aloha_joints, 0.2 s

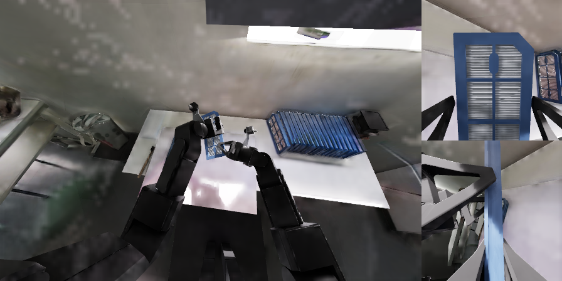R joints 7 0 12 -96 -58 8 49, 458 7 144, 48 82 -32, 24 -47 -85, 17. L joints 6 0 -21 103 26 30 -64, 527 51 152, 54 -39 -75, 6 -87 49, 98. Torso joints 31. Base. Camera 218 26 634, 47 5 -88, 4 -100 -3
[0.099, -0.001, -0.359, 1.793, 0.459, 0.524, -1.114, 0.98, 0.126, 0.005, 0.209, -1.680, -1.010, 0.146, 0.859, 0.17, 0.031, 0.000, 0.000, 0.000]

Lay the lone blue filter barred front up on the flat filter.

[0.099, -0.001, -0.360, 1.792, 0.459, 0.524, -1.114, 0.73, 0.126, 0.005, 0.209, -1.680, -1.010, 0.146, 0.859, 0.00, 0.031, 0.000, 0.000, 0.000]
